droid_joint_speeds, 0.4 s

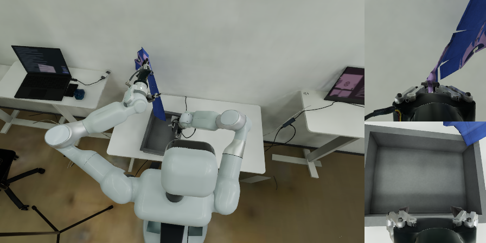R joints 43 81 -107 86 85 -27 -12, 507 54 126, 16 29 -94, 99 -10 14, 91. L joints -58 -31 77 -114 49 29 51, 667 236 655, 100 6 -4, -7 79 -61, 10. Camera -128 -29 1466, 47 3 -88, 11 -99 2

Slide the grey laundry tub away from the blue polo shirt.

[-0.09, 0.07, 0.09, -0.09, -0.01, -0.08, 0.01, 0.00, 0.16, 0.01, -0.21, 0.04, 0.12, -0.06, 0.01, 1.00]
